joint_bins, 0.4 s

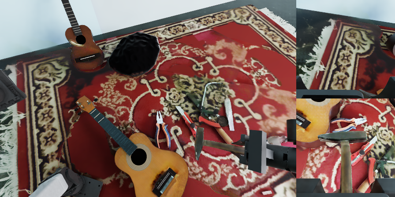R joints 6 78 64 -62 -35 -85, 263 -218 150, 14 60 -79, 98 4 20, 26. L joints 47 67 65 -39 -2 -2, 212 549 224, 48 58 -65, 77 -64 0, 51. Camera 124 53 654, 44 12 -89, 27 -96 0

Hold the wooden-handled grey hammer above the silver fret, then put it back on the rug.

128 151 89 177 127 127 0 128 128 128 128 128 128 180
